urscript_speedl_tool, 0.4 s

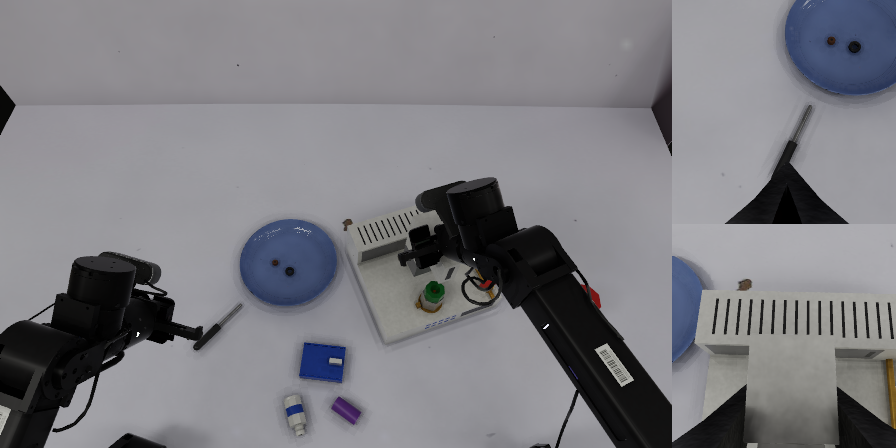R 150 667 386, -24 77 59, 93 2 36, 40. L -247 657 260, 16 82 56, 96 0 -28, 2. Camera 877, 0 85 52, 100 1 0

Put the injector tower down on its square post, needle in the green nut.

speedl(in_tool([-0.003, -0.006, 0.003, 0.01, 0.00, -0.01]), a=5) # right
rq_move(175) # right
speedl(in_tool([0.000, 0.000, 0.000, 0.00, 0.00, 0.00]), a=5) # left
rq_move(251) # left
